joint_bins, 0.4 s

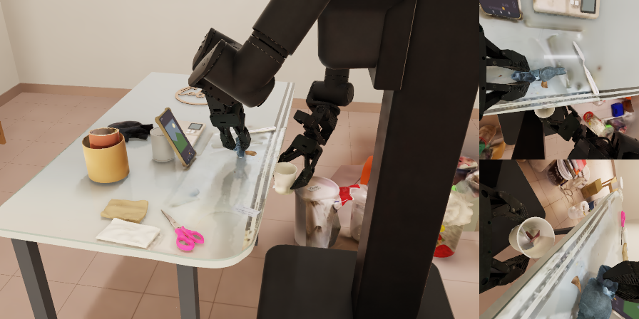R joints 8 -37 75 -63 -16 -27 -14, 94 -100 -100, 46 59 -66, 79 -61 0, 63. L joints -39 20 -84 -104 6 66 -42, 223 -67 34, -20 -32 -93, -98 13 17, 17. Camera 52 1114 678, 12 -86 -49, -99 -14 0

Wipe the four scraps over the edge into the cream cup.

129 128 128 128 128 127 128 142 136 131 127 115 127 138 135 0
